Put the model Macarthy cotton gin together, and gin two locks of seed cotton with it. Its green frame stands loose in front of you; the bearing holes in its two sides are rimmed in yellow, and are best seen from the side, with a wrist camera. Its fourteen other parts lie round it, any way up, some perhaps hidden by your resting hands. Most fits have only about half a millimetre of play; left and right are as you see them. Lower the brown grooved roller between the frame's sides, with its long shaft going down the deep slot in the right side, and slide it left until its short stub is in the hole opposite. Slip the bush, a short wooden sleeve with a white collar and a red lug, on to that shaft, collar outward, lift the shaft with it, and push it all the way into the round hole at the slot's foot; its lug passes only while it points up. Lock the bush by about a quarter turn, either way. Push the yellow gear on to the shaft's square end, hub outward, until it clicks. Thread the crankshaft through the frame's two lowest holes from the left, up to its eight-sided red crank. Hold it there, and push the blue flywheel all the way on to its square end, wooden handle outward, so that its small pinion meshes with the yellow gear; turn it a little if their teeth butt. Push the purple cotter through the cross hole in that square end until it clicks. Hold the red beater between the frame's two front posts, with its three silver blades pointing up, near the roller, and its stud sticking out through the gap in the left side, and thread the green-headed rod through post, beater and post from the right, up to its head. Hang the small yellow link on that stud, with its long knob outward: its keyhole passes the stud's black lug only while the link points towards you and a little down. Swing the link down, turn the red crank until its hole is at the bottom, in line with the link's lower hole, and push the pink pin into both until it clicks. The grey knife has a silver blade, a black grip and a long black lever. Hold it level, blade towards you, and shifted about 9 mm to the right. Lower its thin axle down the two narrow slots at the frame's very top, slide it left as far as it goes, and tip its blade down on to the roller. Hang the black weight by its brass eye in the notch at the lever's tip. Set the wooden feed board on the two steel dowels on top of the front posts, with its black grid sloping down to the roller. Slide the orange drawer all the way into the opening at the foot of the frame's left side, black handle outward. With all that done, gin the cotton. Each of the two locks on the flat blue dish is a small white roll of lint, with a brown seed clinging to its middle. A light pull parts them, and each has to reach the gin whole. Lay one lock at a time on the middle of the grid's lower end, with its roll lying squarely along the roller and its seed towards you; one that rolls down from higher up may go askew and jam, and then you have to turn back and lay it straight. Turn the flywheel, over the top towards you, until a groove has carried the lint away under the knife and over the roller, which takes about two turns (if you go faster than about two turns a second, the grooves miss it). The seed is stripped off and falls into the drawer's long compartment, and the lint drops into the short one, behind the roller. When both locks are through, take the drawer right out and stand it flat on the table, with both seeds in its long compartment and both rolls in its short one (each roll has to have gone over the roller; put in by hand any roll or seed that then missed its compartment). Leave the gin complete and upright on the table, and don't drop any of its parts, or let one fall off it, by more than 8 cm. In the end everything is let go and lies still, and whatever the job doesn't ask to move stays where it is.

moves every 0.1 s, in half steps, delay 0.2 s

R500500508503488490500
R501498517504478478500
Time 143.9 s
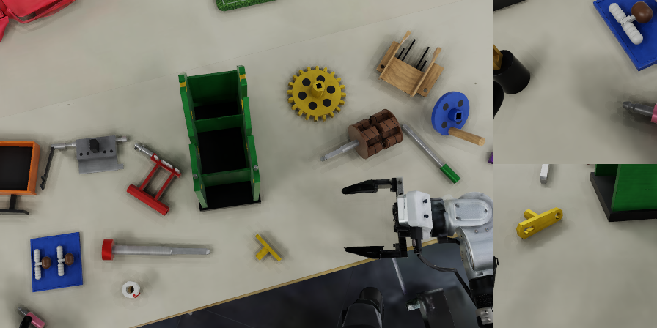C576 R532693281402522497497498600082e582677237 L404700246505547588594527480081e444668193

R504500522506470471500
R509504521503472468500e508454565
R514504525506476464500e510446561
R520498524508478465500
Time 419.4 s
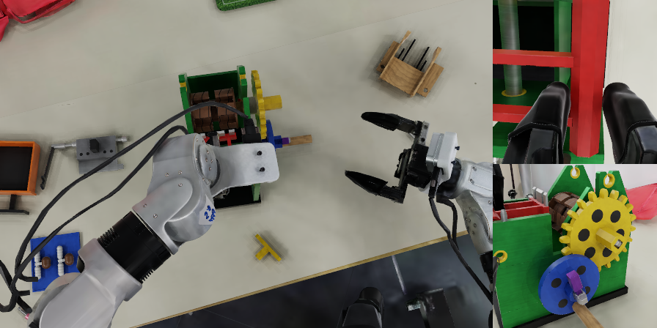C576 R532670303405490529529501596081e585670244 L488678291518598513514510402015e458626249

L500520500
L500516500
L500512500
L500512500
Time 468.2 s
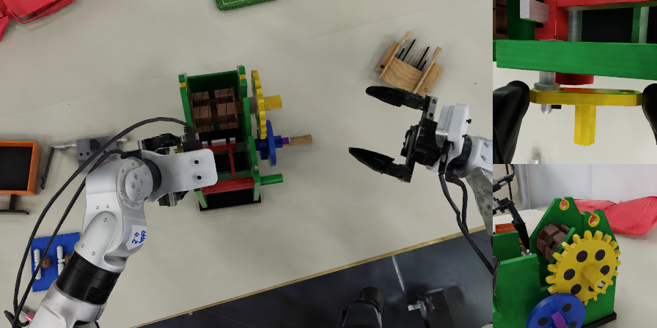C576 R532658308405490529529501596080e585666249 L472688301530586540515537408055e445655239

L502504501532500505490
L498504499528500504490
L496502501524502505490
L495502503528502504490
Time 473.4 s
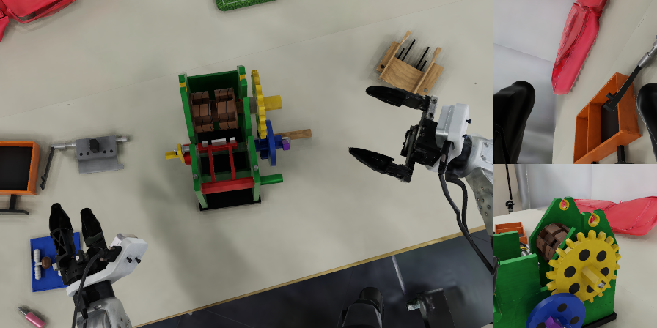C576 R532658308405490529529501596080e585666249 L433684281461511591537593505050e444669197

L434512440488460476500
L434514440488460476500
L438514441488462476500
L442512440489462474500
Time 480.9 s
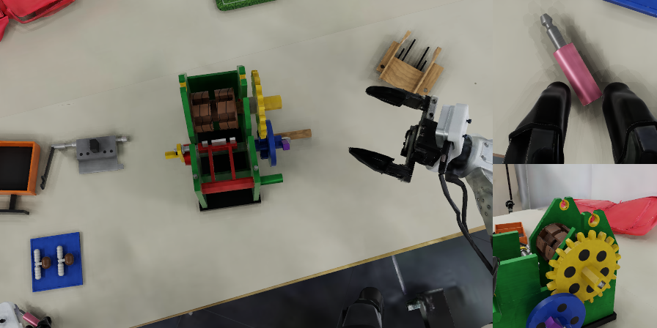C576 R532658308405490529529501596080e585666249 L417707241477587544590502544015e444659185

L506476502
L504494501
hold
hold
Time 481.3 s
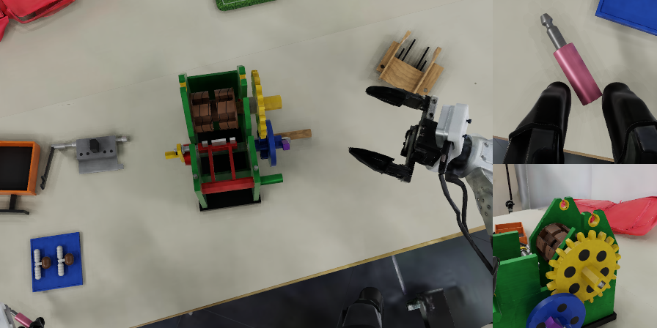C576 R532658308405490529529501596080e585666249 L417701241477587545590502544015e443657185

hold
hold
hold
hold
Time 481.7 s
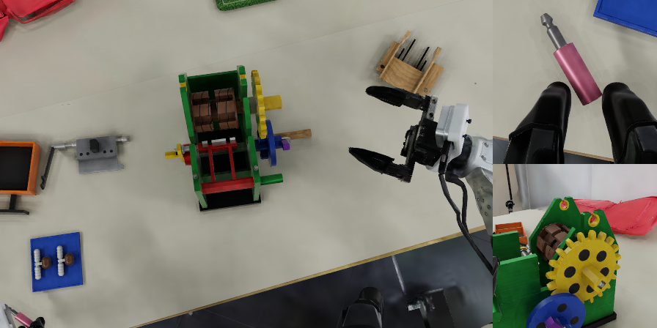C576 R532658308405490529529501596080e585666249 L418701241477587545590501543015e443657185

hold
L511504520515500500490
L524508540532502499490
L533504559544504500490
L534498564545506503490
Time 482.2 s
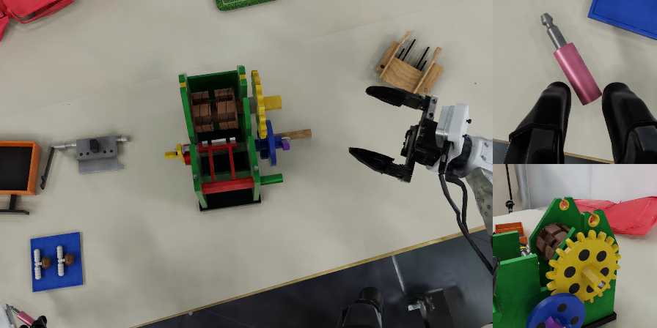C576 R532658308405490529529501596080e585666249 L420702244479583551590496544015e445659184

L536486569545510504490
L535478573544514506490
L537474573539522509490
L540472572537526510490
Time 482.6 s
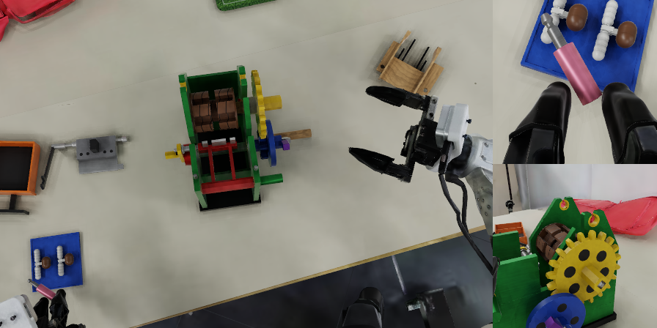C576 R532658308405490529529501596080e585666249 L426701255481566572591485538015e449667183

L541474568531532515490
L542476564527536516490
L540482557520538518490
L537486552517540520490
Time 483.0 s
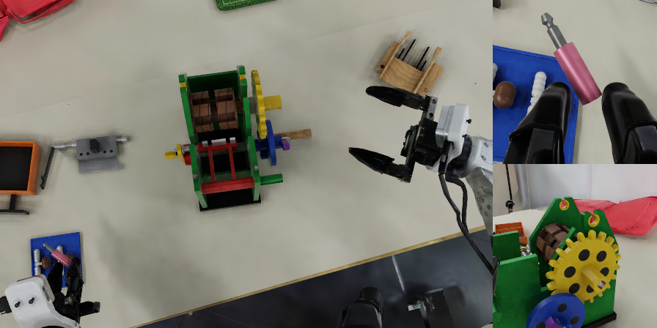C576 R532658308405490529529501596080e585666249 L432696267491550586597486518015e450671186

L534492547513540520490
L535496545511540520490
L532502540509542521490
L531506536506542523490
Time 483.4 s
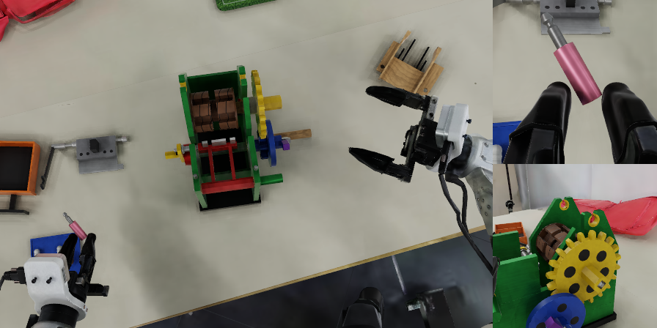C576 R532658308405490529529501596080e585666249 L436694275504542591600495498015e448671190

L528510533504542524490
L528514533501540525490
L526516532501540525490
L526518532501542525490
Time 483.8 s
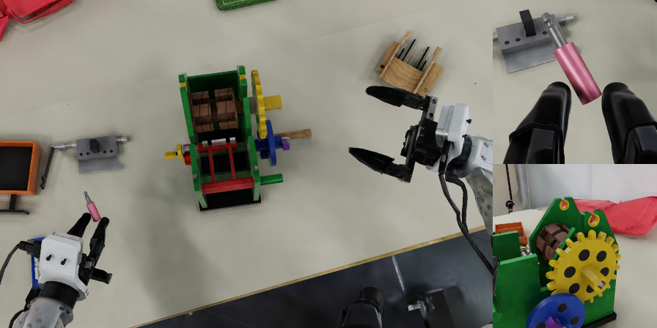C576 R532658308405490529529501596080e585666249 L441694281521540589596508474014e444671197

L526520532499542525490
L524520532497542526490
L526520532494542527490
L528520533494540527490
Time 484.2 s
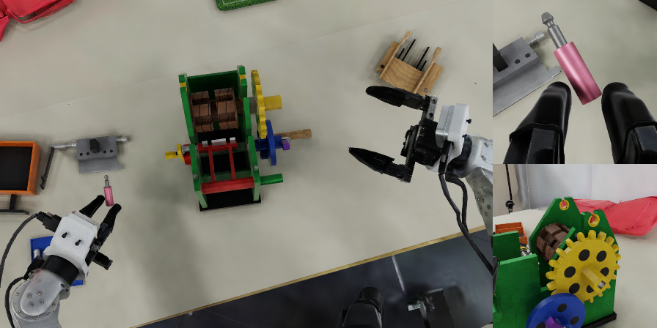C576 R532658308405490529529501596080e585666249 L445696288538544581583522449014e442670208

L530520532494540527490
L531520530492540527490
L529512531490540528490
L529510529490540528490
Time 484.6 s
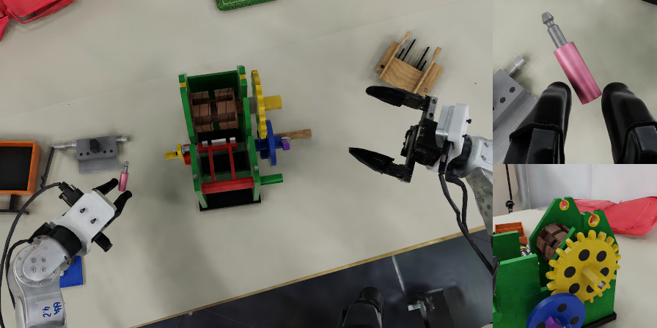C576 R532658308405490529529501596080e585666249 L449698295548553570566531431014e442669219

L526506524489538530490
L525504522489538530490
L522500519486536534490
L516494517486534534490
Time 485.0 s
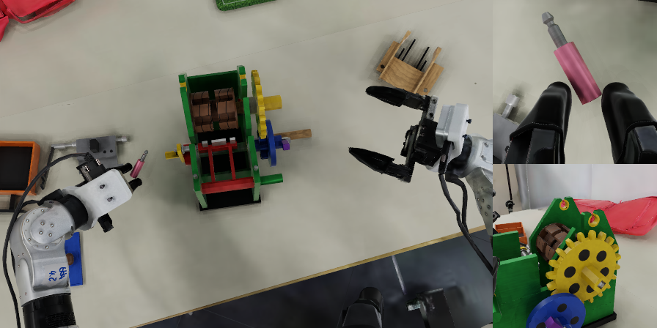C576 R532658308405490529529501596080e585666249 L453698300552565556544536418014e444665230

L511490513486532535490
L509488513487532538490
L510492509490522526490
L512498503494512515490
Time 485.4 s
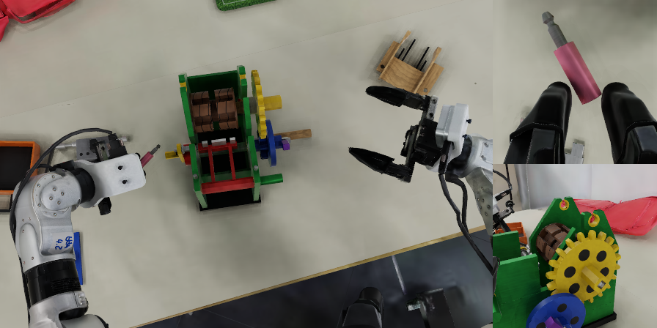C576 R532658308405490529529501596080e585666249 L455696303547578541521535409014e447660239

L516498502498506506490
L521492508501506504490
L516492509503506505490
L510492507503504505490
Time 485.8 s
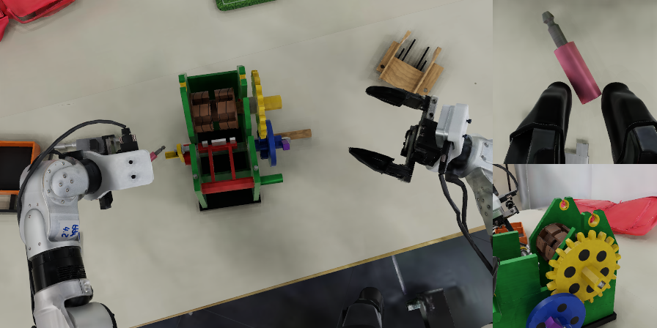C576 R532658308405490529529501596080e585666249 L456697303545581537516533407014e448658241

L510492507503504503490
L509492507
L507492506
L507490506
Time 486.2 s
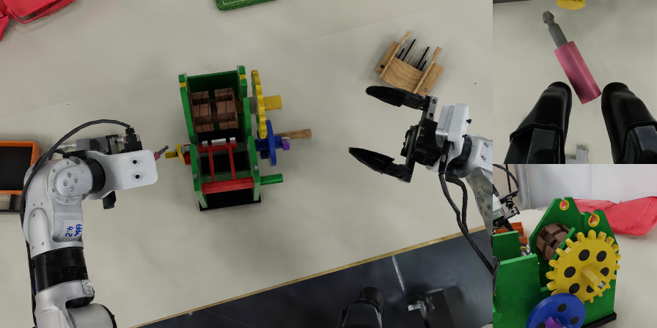C576 R532658308405490529529501596080e585666249 L457697303545581537516533407014e448659241

L507492506
L505494505
L503496503
hold
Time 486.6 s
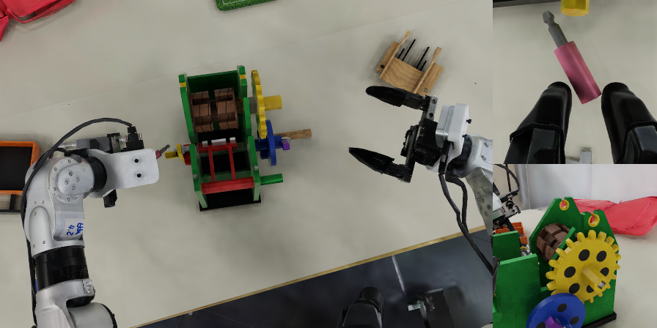C576 R532658308405490529529501596080e585666249 L457696303545582537515534407014e448658242

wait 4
L502502501
L504502501499500502490
L506502500
L508502500
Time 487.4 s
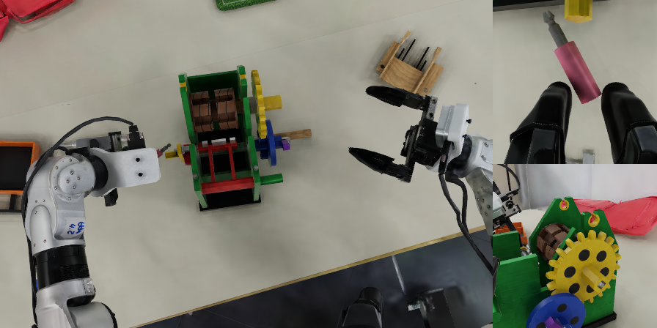C576 R532658308405490529529501596080e585666249 L458696304545581537514534407014e449658242

L508502500
L506504500
L508504500
L510506501
